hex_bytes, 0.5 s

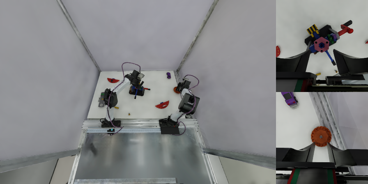R 482 895 530, 26 70 66, 93 1 -37, 45. L -31 828 543, 33 87 38, 75 0 -66, 86. Camera 970, -2 87 49, 100 2 0

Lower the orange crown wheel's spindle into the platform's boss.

7FC7FA8E08008008007D280080080080080080000F
